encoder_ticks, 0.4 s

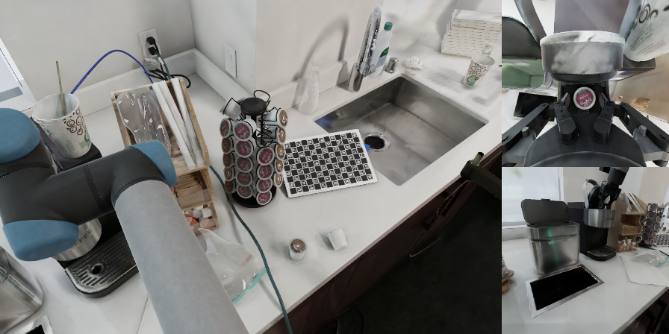R joints -188 -73 73 -112 -85 -13, 715 64 313, 37 5 -93, 11 -99 0, 62. Camera 152 2 886, 53 -41 -75, -61 -79 0
-86,1220,2879,779,1085,1903,62

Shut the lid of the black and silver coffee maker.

-92,1183,2828,867,1087,1897,62
